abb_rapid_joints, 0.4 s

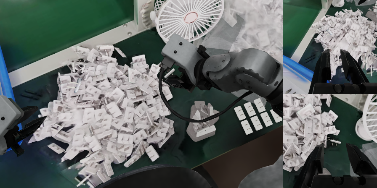R joints -32 -59 23 -20 71 65 -6, 280 -147 76, 43 32 -85, 59 -81 -1, 44. L joints -17 64 -2 -12 -28 32 -59, 277 154 123, 33 -72 -62, -91 -43 1, 21. Camera 96 1 737, 24 -9 -97, -35 -94 0
T_ROB_R: MoveAbsJ [-32.1,-59.3,22.8,-20.2,70.5,64.7,-6.0], vmax, fine, tool0;
T_ROB_R: g_MoveTo 43.6;
T_ROB_L: MoveAbsJ [-16.7,63.7,-2.2,-12.0,-27.9,32.0,-59.3], vmax, fine, tool0;
T_ROB_L: g_MoveTo 20.9;

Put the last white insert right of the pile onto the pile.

T_ROB_R: MoveAbsJ [-30.3,-61.4,22.2,-21.0,78.5,64.0,-13.9], vmax, fine, tool0;
T_ROB_R: g_MoveTo 43.9;
T_ROB_L: g_MoveTo 20.1;
